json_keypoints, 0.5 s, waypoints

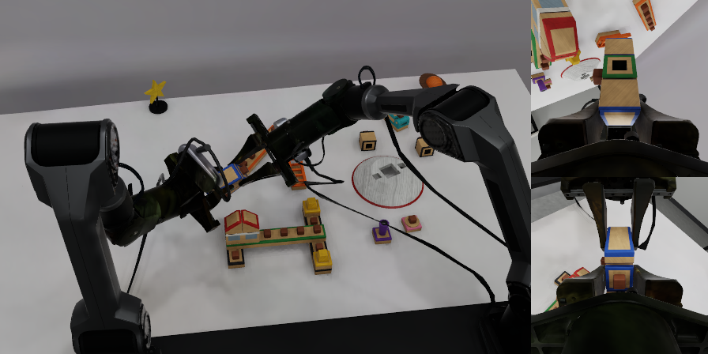R 335 105 172, -17 84 -51, 78 43 45, 31. L 306 143 184, 61 -70 -37, 78 44 45, 31. Camera -489 151 1047, 68 -7 -73, -11 -99 0
{"right": {"points": [355.6, 3.8, 233.2, 314.9, 93.6, 160.1, 355.0, 115.8, 183.0]}, "left": {"points": [232.7, 227.5, 228.3, 325.8, 154.6, 195.6, 286.1, 132.2, 172.5]}}

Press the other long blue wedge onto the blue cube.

{"right": {"points": [343.1, 16.3, 252.3, 310.2, 114.7, 191.3, 325.5, 123.6, 200.6]}, "left": {"points": [238.0, 232.7, 217.3, 315.2, 153.0, 170.5, 299.0, 144.5, 162.6]}}
